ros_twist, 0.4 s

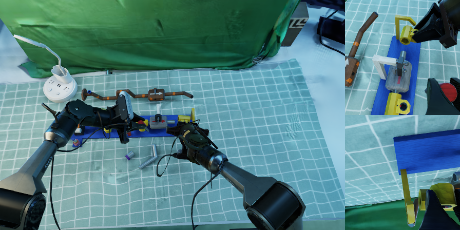R 397 -96 85, 66 8 -74, 4 99 14, 24. L 369 55 175, 14 -75 -65, -98 -17 -1, 18. Camera 48 -27 902, 43 -3 -90, -3 -100 2

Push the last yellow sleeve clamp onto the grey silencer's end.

right_twist: {linear: {x: 0.010, y: 0.016, z: -0.032}, angular: {x: -0.13, y: -0.01, z: 0.08}}
right_gripper: {position: 0.011}
left_twist: {linear: {x: 0.000, y: 0.000, z: 0.000}, angular: {x: 0.00, y: 0.00, z: 0.00}}
left_gripper: {position: 0.002}
